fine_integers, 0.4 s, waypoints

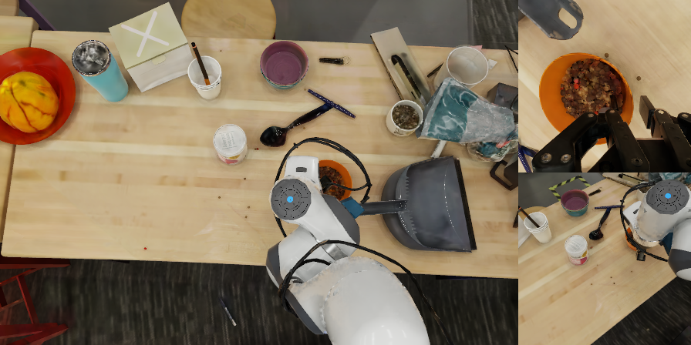R 481 25 45, 16 -21 -97, -62 74 -26, 30. Camera 303 148 1130, 22 0 -98, -1 -100 0
48150,2539,4545,-10450,28534,-3824,3044

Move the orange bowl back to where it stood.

48150,2742,4442,-10428,28499,-3787,2977
